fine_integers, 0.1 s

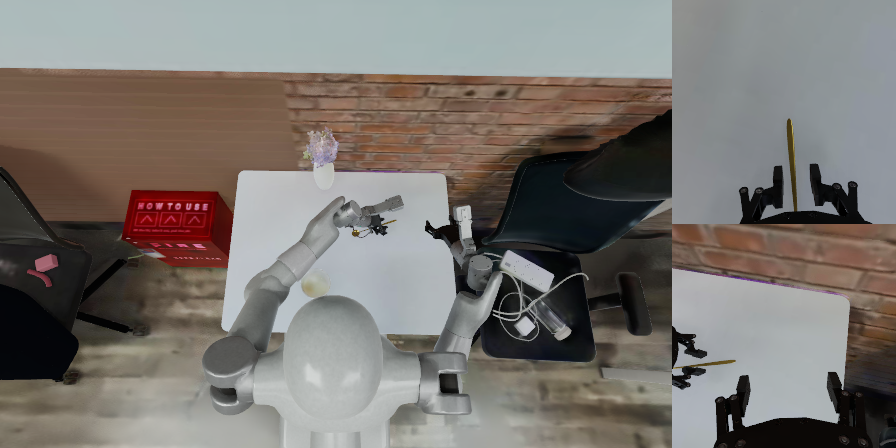R 463 -325 166, 78 21 -58, 26 -96 0, 71. L 503 -155 27, 19 -55 -82, -94 -34 1, 25. Camera 47 7 1317, 33 1 -94, 2 -100 0
46331,-32534,16598,-26701,-3569,-13685,7060,50271,-15461,2701,22122,-15411,6942,2491

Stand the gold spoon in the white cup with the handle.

46331,-32534,16598,-26701,-3569,-13685,7060,50480,-15240,2725,22180,-15511,6955,2420
